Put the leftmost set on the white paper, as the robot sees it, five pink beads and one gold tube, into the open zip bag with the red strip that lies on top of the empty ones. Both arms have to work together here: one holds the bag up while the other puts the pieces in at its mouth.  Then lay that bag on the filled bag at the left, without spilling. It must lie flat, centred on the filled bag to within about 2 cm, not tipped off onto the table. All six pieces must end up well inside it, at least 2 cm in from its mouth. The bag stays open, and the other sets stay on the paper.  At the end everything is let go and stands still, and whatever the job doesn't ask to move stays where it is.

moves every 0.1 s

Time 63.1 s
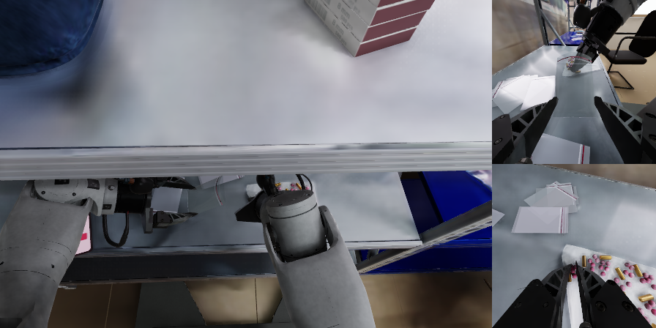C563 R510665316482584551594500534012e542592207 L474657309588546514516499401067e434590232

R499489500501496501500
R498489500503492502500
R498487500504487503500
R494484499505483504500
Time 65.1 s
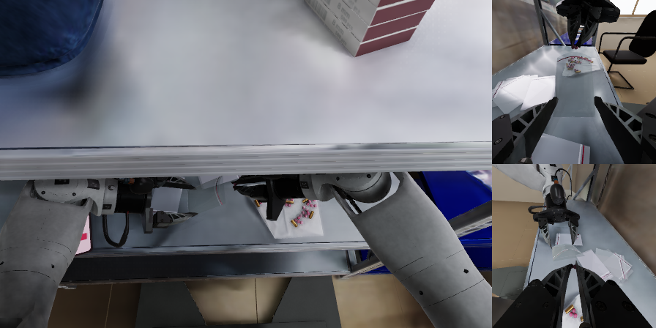C563 R495642312421559516513490599012e577590229 L474657309588546514516499401067e434590232

R495500500501495501500
R495501500501496501500
R494501499501495501500
R492501498501494501500
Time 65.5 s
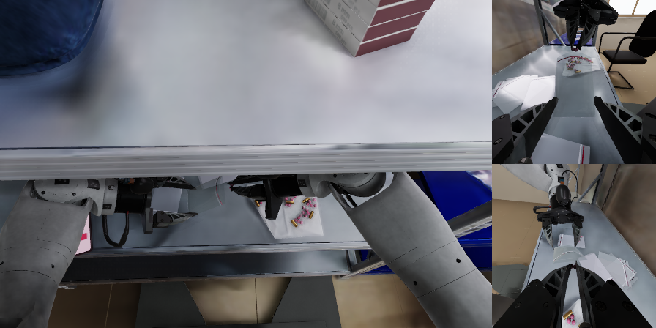C563 R492642311419557511505488599012e577590232 L474657309588546514516499401067e434590232

R494501500502496501500
R497500500
hold
hold
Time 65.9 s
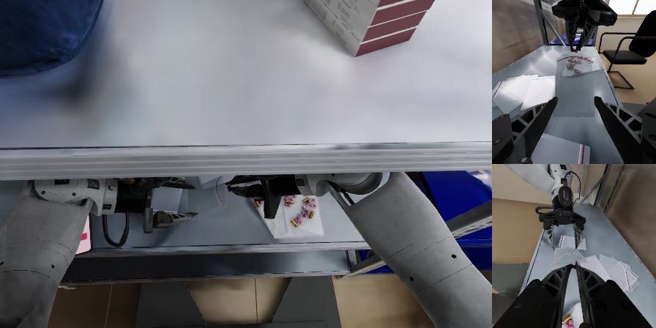C563 R491643311418556510503487599012e576590233 L474657309588546514516499401067e434590232

hold
R496501501
R493503502
R491504501
R491505500
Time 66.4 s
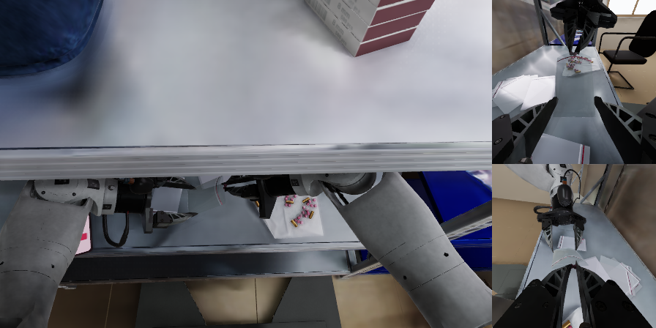C563 R489644312418557510503487599012e574590234 L474657309588546514516499401067e434590232

R493504499
R496503499
R498502500500500500508
R499501500500500500508
